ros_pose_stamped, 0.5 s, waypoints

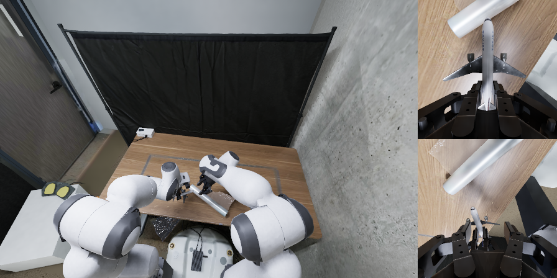R 404 11 191, -17 52 -84, -95 -31 0, 50. L 382 146 123, 4 -4 -100, -90 -44 -2, 16. Camera -90 -57 1151, 69 4 -72, 9 -100 3
right_pose: {position: {x: 0.4043, y: 0.0111, z: 0.1910}, orientation: {x: -0.776, y: 0.563, z: 0.232, w: 0.167}}
right_gripper: {position: 0.0500}
left_pose: {position: {x: 0.3822, y: 0.1459, z: 0.1226}, orientation: {x: 0.847, y: -0.531, z: 0.026, w: 0.005}}
left_gripper: {position: 0.0158}

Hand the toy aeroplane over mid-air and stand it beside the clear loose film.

right_pose: {position: {x: 0.4045, y: 0.0111, z: 0.1909}, orientation: {x: -0.775, y: 0.563, z: 0.232, w: 0.167}}
right_gripper: {position: 0.0497}
left_pose: {position: {x: 0.3723, y: 0.1248, z: 0.1376}, orientation: {x: 0.814, y: -0.580, z: 0.026, w: 0.022}}
left_gripper: {position: 0.0004}
